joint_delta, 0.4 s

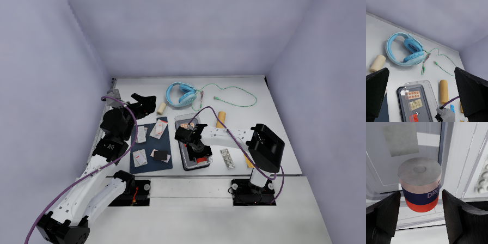R joints 62 104 69 -58 11 50, 141 -54 49, 15 -13 -98, 19 -97 16, 62. L joints -21 43 40 3 -11 -39, 304 200 320, 98 -17 -1, -13 -77 62, 96. Camera -114 37 846, 51 0 -86, 0 -100 0

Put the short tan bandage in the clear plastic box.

R464413579357510486510
